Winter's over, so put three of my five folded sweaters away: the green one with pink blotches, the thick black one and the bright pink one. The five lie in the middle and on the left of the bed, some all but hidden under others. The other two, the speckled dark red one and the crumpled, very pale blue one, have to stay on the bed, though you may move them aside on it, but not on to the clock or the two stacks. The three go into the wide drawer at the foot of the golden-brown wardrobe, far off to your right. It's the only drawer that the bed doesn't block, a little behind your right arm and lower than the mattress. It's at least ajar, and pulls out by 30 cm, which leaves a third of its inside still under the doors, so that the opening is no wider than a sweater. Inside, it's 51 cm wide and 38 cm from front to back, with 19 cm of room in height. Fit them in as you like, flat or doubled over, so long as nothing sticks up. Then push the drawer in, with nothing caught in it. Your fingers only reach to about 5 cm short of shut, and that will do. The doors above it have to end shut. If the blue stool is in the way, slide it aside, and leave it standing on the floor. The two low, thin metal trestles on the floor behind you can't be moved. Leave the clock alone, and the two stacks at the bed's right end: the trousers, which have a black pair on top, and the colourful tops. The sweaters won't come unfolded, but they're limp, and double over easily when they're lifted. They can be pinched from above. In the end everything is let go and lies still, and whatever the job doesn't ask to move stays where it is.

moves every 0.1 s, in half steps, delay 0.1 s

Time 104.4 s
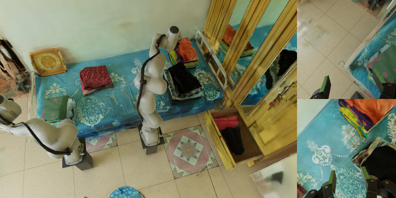C559 R542834583498592538593516467056e502780445 L234835421456587522545500589087e368798351

R327506573499476508500e513512545
R316510563497476508500e507514550
R305516555497474506500e496516554
R295520543495474503500e483520558
R287524528495476503500e471522558
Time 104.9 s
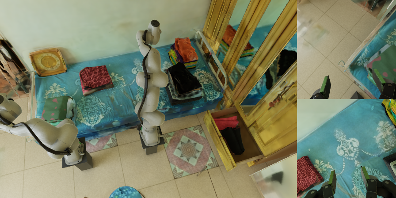C559 R486837601482592533597522493056e502784459 L234835421456587522545500589087e368798351

R281528513494476501500e461526557
R276534498494476501500e451528555
R270538481494476499500e440532551
R269542463494474497500e429534542
R268544444495474495500e420536534
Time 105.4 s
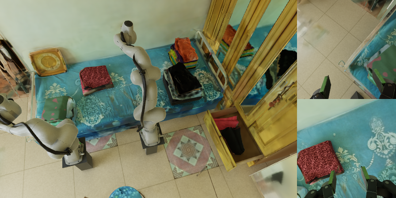C559 R431846599474594524596523513056e491790471 L234835421456587522545500589087e368798351

R271546426497476493500e413538525
R279548409499476494500e409538512
R286550390499476494500e407538500
R295550375499478492500e405540489
R307552363502478490500e404542479
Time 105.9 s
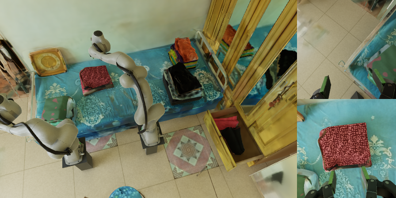C559 R365861571475596515591518537056e466801473 L234835421456587522545500589087e368798351

R321548351503478490500e408542468
R338548344505478493500e415538459
R355546338505478493500e422538452
R368544334505480493500e425540446
R382542334507480493500e432540441
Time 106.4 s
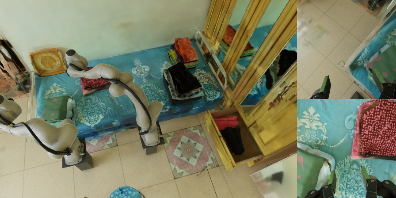C559 R322874527478597513582511557056e445811463 L234835421456587522545500589087e368798351

R400540335507482495500e441536438
R415536341509484497500e453532438
R430530352509484497500e458530441
R440528361507484497500e464532444
R452526375507486497500e468530446
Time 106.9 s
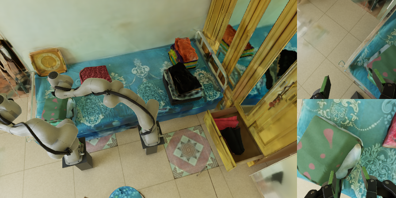C559 R302884488479597515572505569056e433819449 L234835421456587522545500589087e368798351

R464520391507490497500e477524454
R474516409506492499500e484518459
R481512428504492499500e489514468
R487508451502494500500e493508477
R494502473e496506487
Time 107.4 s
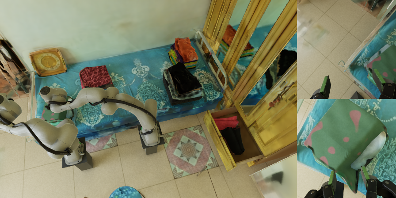C559 R293889462479596517564500576056e427824438 L234835421456587522545500589087e368798351

R499500492e499502496
hold
hold
hold
hold
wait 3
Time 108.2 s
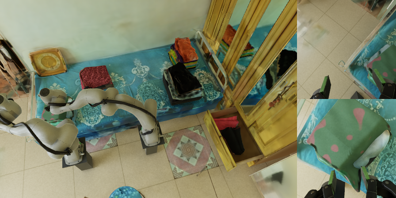C559 R293889461479596517564500576056e427825437 L234835421456587522545500589087e368798351

hold
R496528501
R491558503502502498500
R487576504
R485572506
R487560506500502500500
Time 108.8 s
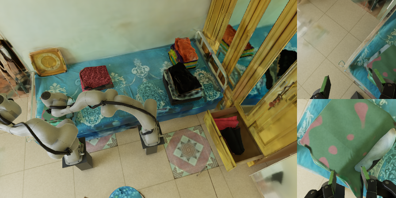C559 R292903461480596518565499576056e425830437 L234835421456587522545500589087e368798351

R489556506
R490538502
R494528501
R498512502e499504504 Le502502500
R498522502502502500500
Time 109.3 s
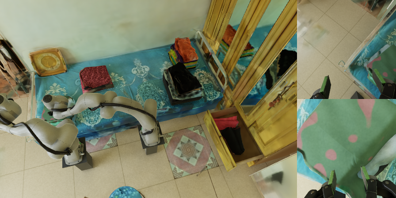C559 R290912462480596518566499575056e423836438 L234835421456587522545500589087e368798351

R498514502e499506508 Le502502500
R498516502
R498508502e500504510 Le502502500
R498506502e500504510 Le502502500
R498510500
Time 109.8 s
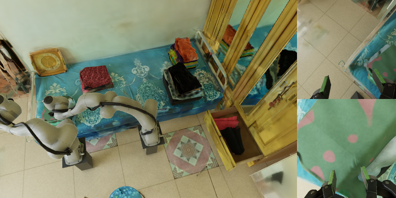C559 R290916462480596519566499575056e422838439 L234835421456587522545500589087e368798351

R500516502
R500514502e499506506 Le502502500
R498510500
R498504502
R498504502e499504506 Le502502500
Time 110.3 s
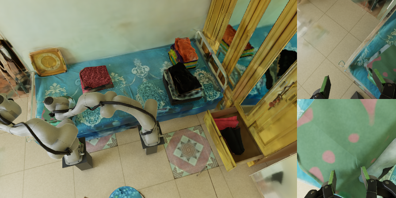C559 R290918462480596519566499575056e422839440 L234835421456587522545500589087e368798351

R498506502
R500512502
R500510502e499504506 Le502502498
R498510500
R498508502
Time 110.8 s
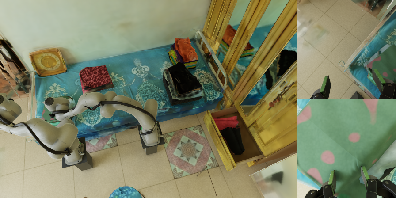C559 R290920462480596519566499575056e422840441 L234835421456587522545500589087e368798351

R500508502
hold
hold
hold
R497504504498500502500
R497510504
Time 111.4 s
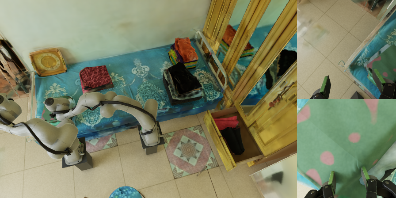C559 R290921462480596519566499575056e422841441 L234835421456587522545500589087e368798351

R497516504
R498512500
R498508498
R498508498
R498508498
R498508498
R498508498
R498508498
R498508498
R498506498
R498506498
R498508498
R498508498
R498506498
R498506498498500500460
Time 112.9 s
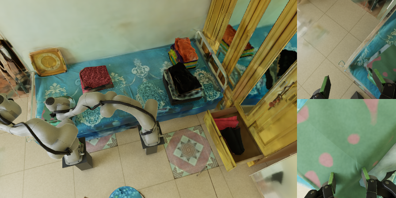C559 R290922463480596518567500575056e422841442 L234835421456587522545500589087e368798351

R498506498498500500460
R499508496498500502460
R497510493498500502460
R499512492498500502468
R499510492498500500478
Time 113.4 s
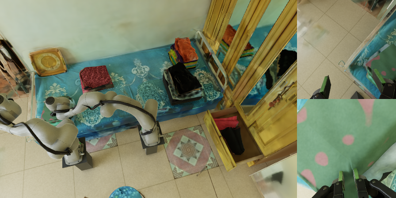C559 R290922463479596518567500575012e422841442 L234835421456587522545500589087e368798351

R501510496500500500488
R503508496500500498490
R503508496500500500490
R503508496498500500490
R503508496
